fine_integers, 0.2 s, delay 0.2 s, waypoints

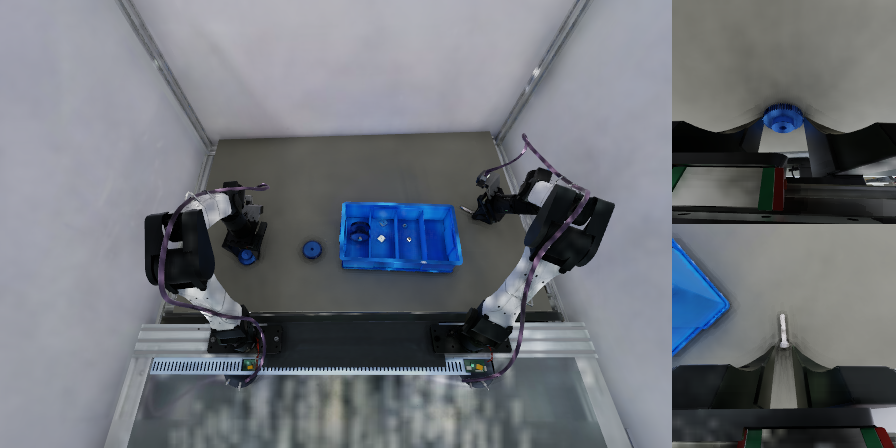R 390 -415 21, 47 51 -72, 73 -69 -1, 25. L 261 340 16, -1 0 -100, -17 -99 0, 61. Camera -103 19 855, 48 4 -87, 0 -100 -4
38966,-41529,2058,-24448,-10454,-9805,2512,26131,33999,1555,31277,-2629,-149,6123

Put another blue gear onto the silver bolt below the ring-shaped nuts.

39638,-41311,2337,-23869,-11229,-9701,2636,26124,34072,1605,31337,-2642,-157,2063
